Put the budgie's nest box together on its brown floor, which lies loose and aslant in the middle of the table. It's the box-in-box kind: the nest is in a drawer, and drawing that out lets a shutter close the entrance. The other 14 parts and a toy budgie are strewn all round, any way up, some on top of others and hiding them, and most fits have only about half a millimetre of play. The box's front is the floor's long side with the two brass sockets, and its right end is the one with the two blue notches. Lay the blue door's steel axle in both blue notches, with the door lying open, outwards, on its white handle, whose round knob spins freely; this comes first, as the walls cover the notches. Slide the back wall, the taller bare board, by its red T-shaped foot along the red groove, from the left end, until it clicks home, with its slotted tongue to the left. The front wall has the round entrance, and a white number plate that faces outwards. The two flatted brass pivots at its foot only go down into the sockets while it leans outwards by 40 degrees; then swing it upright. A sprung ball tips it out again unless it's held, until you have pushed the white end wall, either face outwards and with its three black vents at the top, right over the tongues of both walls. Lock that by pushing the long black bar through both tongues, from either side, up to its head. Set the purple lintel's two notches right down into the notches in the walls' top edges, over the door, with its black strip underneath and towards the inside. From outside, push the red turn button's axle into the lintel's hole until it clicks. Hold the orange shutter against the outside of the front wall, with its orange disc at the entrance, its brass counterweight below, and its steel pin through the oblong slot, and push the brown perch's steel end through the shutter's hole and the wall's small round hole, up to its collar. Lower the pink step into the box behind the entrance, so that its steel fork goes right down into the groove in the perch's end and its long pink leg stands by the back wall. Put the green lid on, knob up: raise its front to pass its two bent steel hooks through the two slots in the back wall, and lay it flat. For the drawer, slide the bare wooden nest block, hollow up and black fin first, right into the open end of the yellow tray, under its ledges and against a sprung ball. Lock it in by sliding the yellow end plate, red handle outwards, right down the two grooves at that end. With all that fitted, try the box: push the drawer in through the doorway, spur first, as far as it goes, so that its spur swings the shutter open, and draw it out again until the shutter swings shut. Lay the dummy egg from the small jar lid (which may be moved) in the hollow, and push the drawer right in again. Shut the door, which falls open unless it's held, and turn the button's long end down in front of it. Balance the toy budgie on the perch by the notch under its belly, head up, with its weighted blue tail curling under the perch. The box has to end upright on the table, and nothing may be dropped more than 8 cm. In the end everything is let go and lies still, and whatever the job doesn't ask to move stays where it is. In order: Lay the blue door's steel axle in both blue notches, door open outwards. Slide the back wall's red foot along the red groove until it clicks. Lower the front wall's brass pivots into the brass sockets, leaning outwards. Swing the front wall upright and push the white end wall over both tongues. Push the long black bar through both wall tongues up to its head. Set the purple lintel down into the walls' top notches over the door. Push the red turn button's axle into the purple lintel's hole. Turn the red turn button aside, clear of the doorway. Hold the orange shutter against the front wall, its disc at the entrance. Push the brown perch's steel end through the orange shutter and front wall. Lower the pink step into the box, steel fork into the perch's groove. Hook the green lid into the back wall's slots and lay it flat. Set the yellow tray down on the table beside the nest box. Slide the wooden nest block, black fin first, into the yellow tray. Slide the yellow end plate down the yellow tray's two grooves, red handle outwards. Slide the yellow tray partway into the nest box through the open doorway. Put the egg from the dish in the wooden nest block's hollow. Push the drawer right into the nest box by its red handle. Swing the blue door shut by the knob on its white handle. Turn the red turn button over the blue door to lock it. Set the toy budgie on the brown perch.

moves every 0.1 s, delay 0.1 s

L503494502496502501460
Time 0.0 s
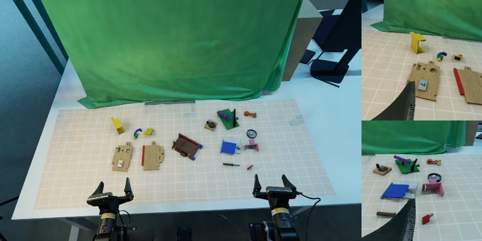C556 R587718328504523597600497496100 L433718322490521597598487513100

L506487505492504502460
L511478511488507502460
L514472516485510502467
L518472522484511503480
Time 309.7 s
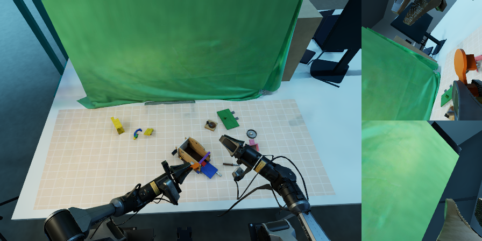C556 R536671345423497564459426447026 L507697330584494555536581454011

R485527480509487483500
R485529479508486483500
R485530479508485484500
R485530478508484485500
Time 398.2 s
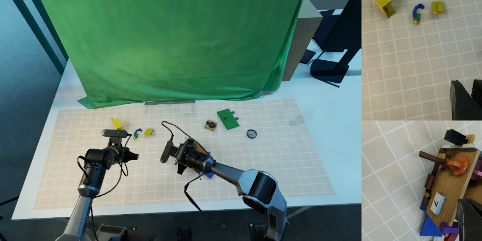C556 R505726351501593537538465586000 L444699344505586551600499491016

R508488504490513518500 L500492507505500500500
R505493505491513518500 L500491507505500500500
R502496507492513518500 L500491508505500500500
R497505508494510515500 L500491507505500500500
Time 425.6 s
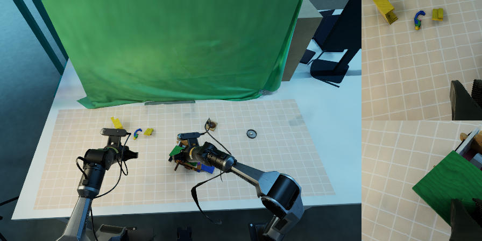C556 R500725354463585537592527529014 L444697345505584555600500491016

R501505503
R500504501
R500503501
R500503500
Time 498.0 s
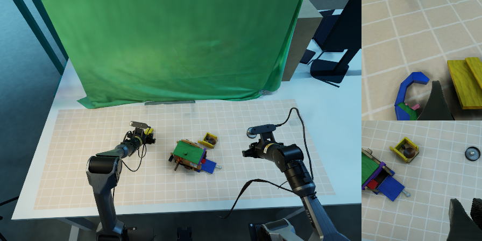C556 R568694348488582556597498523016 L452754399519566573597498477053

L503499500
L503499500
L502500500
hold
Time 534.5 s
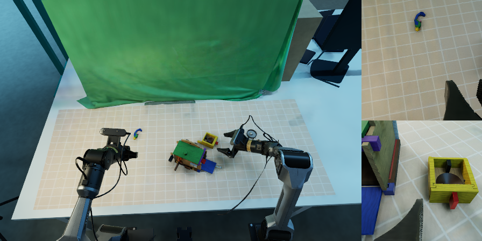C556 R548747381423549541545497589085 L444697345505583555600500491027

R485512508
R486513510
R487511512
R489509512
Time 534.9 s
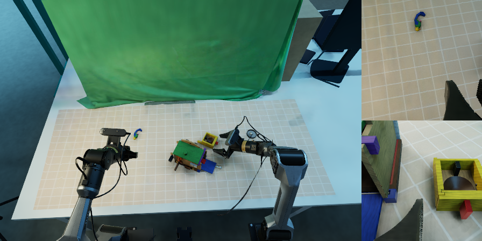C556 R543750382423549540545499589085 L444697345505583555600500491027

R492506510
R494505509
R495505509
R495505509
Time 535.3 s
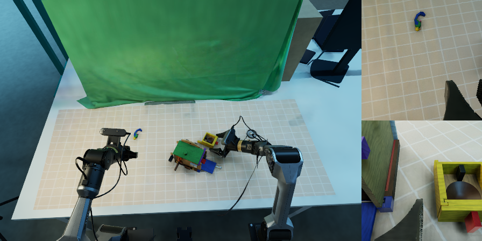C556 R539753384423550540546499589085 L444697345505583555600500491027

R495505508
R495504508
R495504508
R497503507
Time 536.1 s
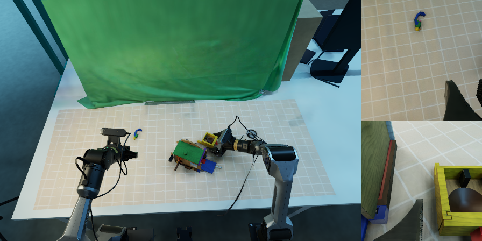C556 R535755386423550540546499589085 L444697345505583555600500491027

R502501504
R501500503
hold
hold
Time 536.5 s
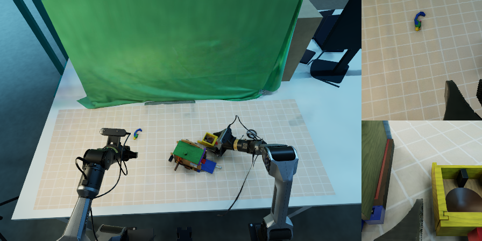C556 R536755387424550541546498589085 L444697345505583555600500491027

hold
hold
R500500500500500500460
R500500500501500500460
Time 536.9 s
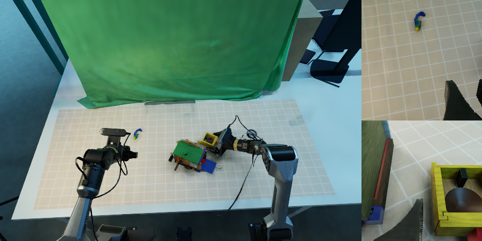C556 R536755387424550541546497589077 L444697345505583555600500491027

R500500500500500500460
R500500500500500500460
R500500499500500500460
R500500499500500500460
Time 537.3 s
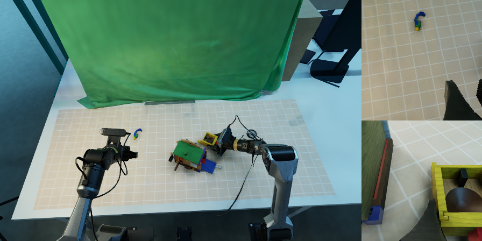C556 R536755387424550542546497589061 L444697345505583555600500491027

hold
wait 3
R501491500 L509501505498501500512
R502482500 L518502510497503500512
R502474500501500501490 L529504515495505500506
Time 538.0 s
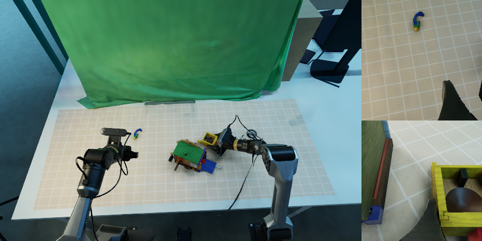C556 R536755387424550542546497589061 L444697345506583555600500490032

R500469500 L535507518494506500500
R500473500501499502490 L532507516495505501500
R508475494 L533508514495505501500
R516475489500499500490 L536509513495506502500
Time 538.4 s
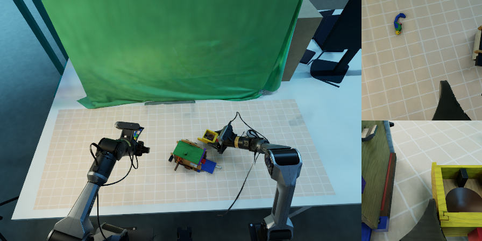C556 R536747387424550542546496589061 L456698351511587549598497483038

R521473486 L538510513495506502500
R524480478500498501490 L539513511495506502500
R527488471500497501490 L540514509495506502500
R528494468 L540515507495506502500
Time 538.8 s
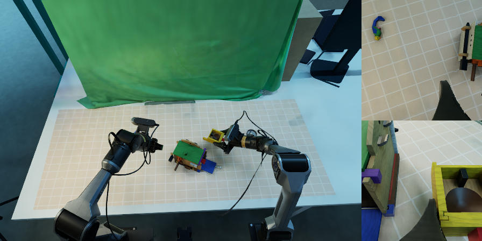C556 R543741382424550542546495589061 L469702355514589543597496475038

R524496465500497500490 L540516505495505503500
R519496464500497501490 L539518504496505503500
R516497464500497501490 L538519503496505504500
R508499461500497502490 L538521501496505504500
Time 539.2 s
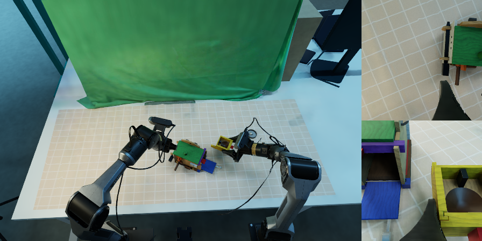C556 R552741372424551540545497589061 L482707357515592536595496469038

R502501459500497503490 L538522500496505504500
R498501461501497503490 L533521499497504503500
R491503463501497503490 L529522499497503504500
R486503468501498503490 L525522500498503504500
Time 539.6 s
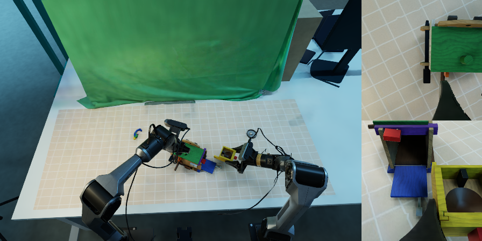C556 R553743359423551537542498591061 L494714356514594530593498464038

R486503474501499503490 L521519501498502503500
R485504481 L515518502499502503500
R485506486 L512516503499501502500
R487505490501499502490 L509513504
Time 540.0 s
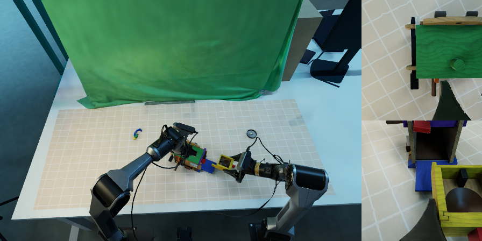C556 R550745350422550537542499591061 L500721356511596526592499461038

R489507495 L506508504
R490507498 L505503504
R490506499 L504501503
R493504499 L503501503
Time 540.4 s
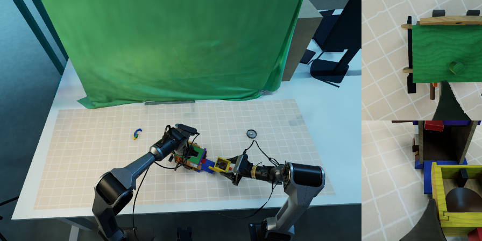C556 R547747349421549537542498591061 L501723356511596525592500461038

R494504499499500500490 L503501503
R493504500 L503501503
R492505500 L502501503
R493505500 L502500502
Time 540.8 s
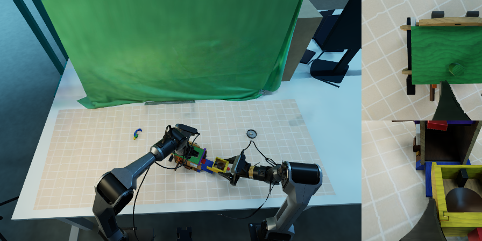C556 R545749349422550537542498591061 L502724356511596526592500461038

R495503500
R497501500
R498500499
hold
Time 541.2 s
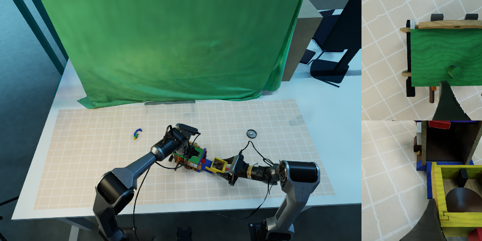C556 R543750349422550537542498591061 L502724357511596526592500461038

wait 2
R495502500499500501490 L500507502499501500500
R492502501499500502490 L500513503
R492502502 L500515503
R494501503 L499515502
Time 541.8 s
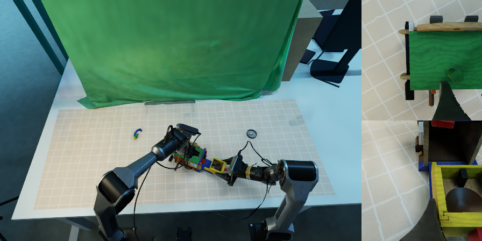C556 R542750349422550536542499591061 L503725357511596526592500461038

R495500504 L498514502
R495499504 L498514502
R495499504 L498513501
R497498504 L498513501
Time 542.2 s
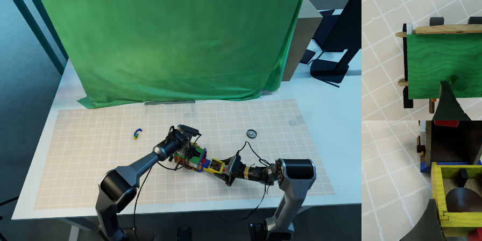C556 R540752349421550536542501591061 L503729359512596527592500460038

R499498504 L497512501
R499498503 L497511501
R499498503 L496508500
R499497503 L496506499
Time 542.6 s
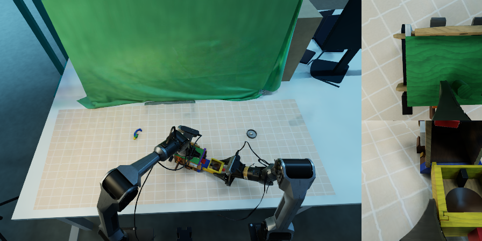C556 R540752349422550536542500591061 L504731359512596527592500460038

R499498503 L496505498
R499498502 L496504498
L496504499
L496504499
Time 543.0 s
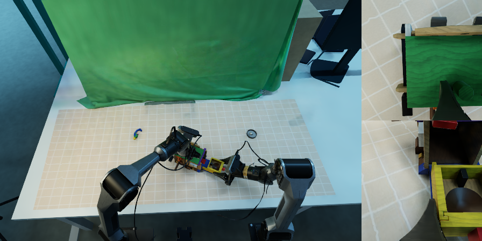C556 R540752350421550536542500591061 L504732359512596526592500460038

L497503499
L498502499
hold
hold
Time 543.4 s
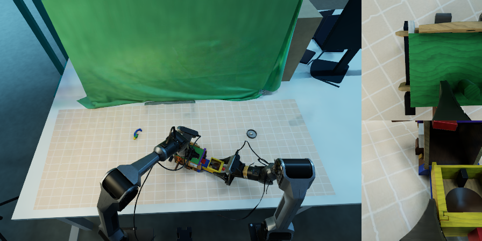C556 R540751350421550536542500591061 L503733359511596526592500460038

hold
hold
L501500500500501499462
L501500500500501499462
L500499500500500500477
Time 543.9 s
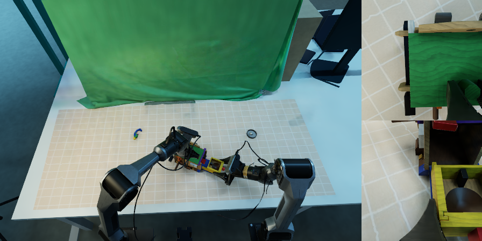C556 R540751350421550536542500591061 L503733359511596526592500460019

L500499500500500500487
L500499500500500500487
L500499500500500500487
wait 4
R499500501
R497499501499501500490
R493500502
R492500503
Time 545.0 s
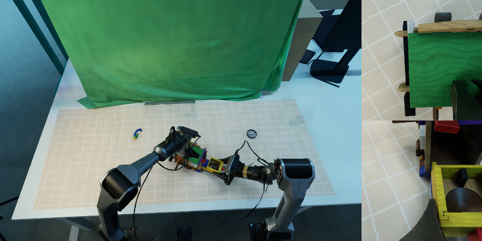C556 R539751350421549536541500591061 L503733359511596526591500459014

R492501503
R493503503500502499490
R494504502
R494504502
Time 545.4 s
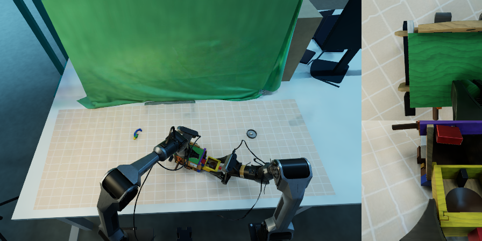C556 R535750351421548537543500590061 L503733359511596525591500459014

R496505501
R498505500
R500505499
R501506499
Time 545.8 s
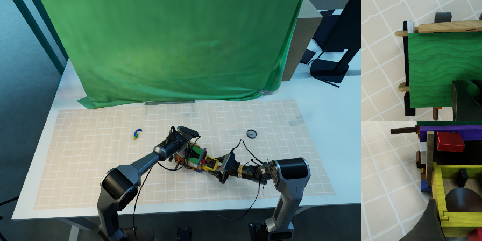C556 R534750352421548538544500590061 L503733359511596525591500460014

R501506499
R501505499
R501505499
R501504499
R501502499
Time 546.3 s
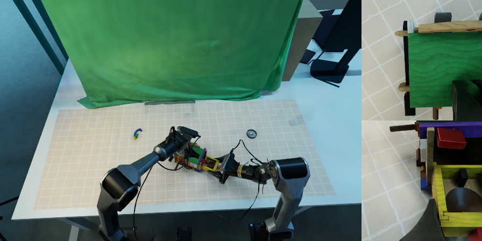C556 R534751352421549538544500590061 L503733359511596525591500460014

hold
hold
hold
hold
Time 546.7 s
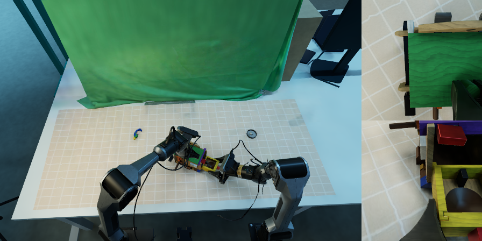C556 R534751352422550538544500590061 L503733359511596525591500460014

R497500500
R494500501
R495500501
R493500502
R492499502501500500490
R493499501
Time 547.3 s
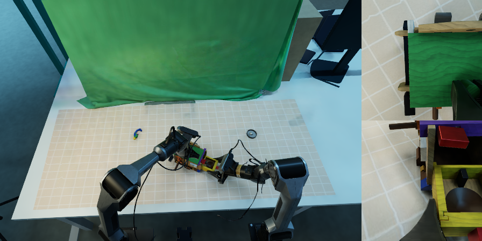C556 R533752352422550538544500590061 L503733359511596525591500460014

R495499501
R497499500
R498499500
hold
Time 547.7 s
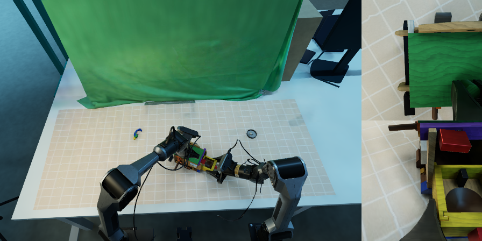C556 R532751352422550539544499590061 L503733359511596525591500460014

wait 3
R496500501
R494500502
R494500502
R494500503
R494500503
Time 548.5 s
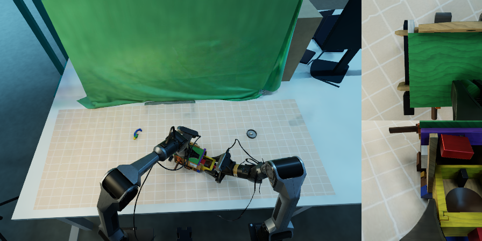C556 R530751353422550539544498590061 L503733359511596525591500460014

R495501503
R496501503499500501490
R496502503
R497501502
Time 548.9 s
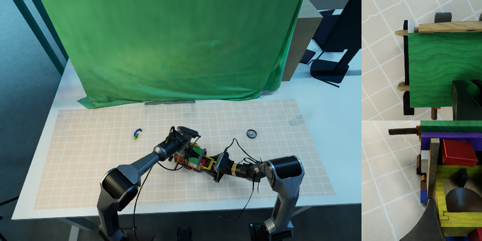C556 R528751354422549538543498590061 L503733359511596525591500460014

hold
hold
hold
hold
R500500500499500500519
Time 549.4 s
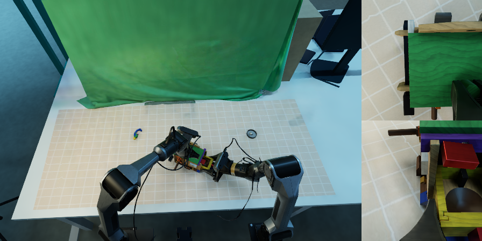C556 R527752354422549538543498590061 L503733359511596525591500460014

R500500500499500500519
R501501500499500500516
hold
R502501501
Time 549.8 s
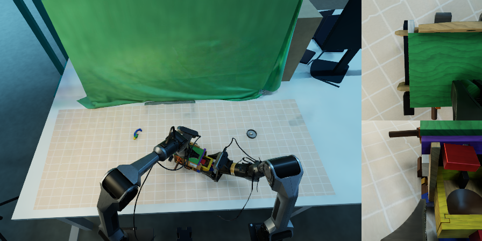C556 R527752354421549537543499590079 L503733359511596525591500460014

hold
hold
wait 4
R507496497
R514492495
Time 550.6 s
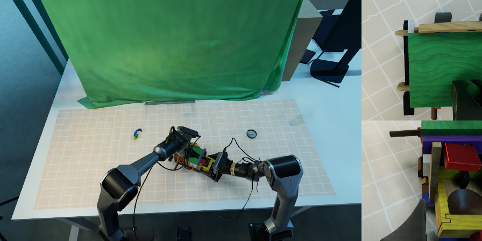C556 R527752354421549537542499591079 L503733359511596525591500460014

R518488491500500501500
R520487489
R517488489
R514488490
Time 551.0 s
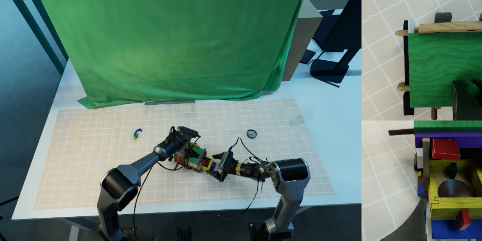C556 R533749353422550538543499590079 L503733359511596525591500460014

R512490490
R512492490
R512493490
R511494490
